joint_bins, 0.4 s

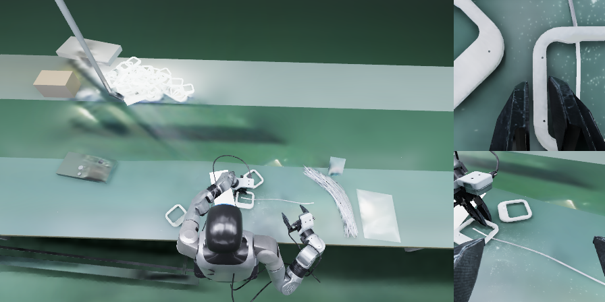R joints 25 -20 -66 -37 33 39 70, 172 -282 168, 89 37 -26, 39 -92 0, 82. L joints -72 6 -56 45 -7 29 -62, 313 -94 12, -7 -55 -83, -99 11 1, 12. Camera -150 6 1191, 51 0 -86, 3 -100 1

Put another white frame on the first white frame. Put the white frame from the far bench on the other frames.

127 110 147 124 128 137 109 255 127 127 129 133 127 124 128 80
